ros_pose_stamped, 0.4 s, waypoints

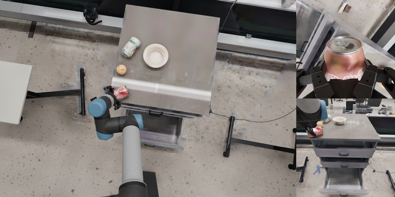R 686 254 36, 36 -10 -93, 82 51 26, 62. Camera 534 51 1137, 14 1 -99, 10 -99 0
pose: {position: {x: 0.6857, y: 0.2537, z: 0.0357}, orientation: {x: 0.491, y: 0.850, z: 0.048, w: 0.184}}
gripper: {position: 0.0621}

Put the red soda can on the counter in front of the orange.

pose: {position: {x: 0.6858, y: 0.2536, z: 0.0351}, orientation: {x: 0.491, y: 0.850, z: 0.048, w: 0.184}}
gripper: {position: 0.0850}
